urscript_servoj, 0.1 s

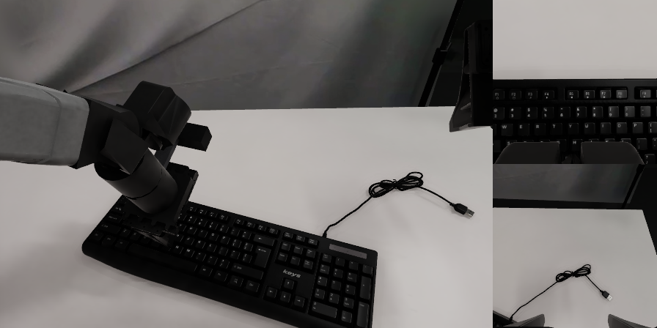R joints -1 72 71 -41 1 -1, 338 -299 229, 75 -3 -66, -2 -100 2, 74. L joints -29 106 68 -30 -2 -7, 325 110 39, 34 -14 -93, -37 -93 1, 0. Camera 27 -7 459, 74 -1 -67, -3 -100 -2
servoj([-0.0111, 1.2563, 1.2409, -0.7070, 0.0195, -0.0176]) # right
rq_move(0) # right
servoj([-0.5101, 1.8551, 1.1783, -0.5193, -0.0414, -0.1210]) # left
rq_move(255) # left

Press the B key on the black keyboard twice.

servoj([-0.5057, 1.8075, 1.1783, -0.5315, -0.0489, -0.1153]) # left
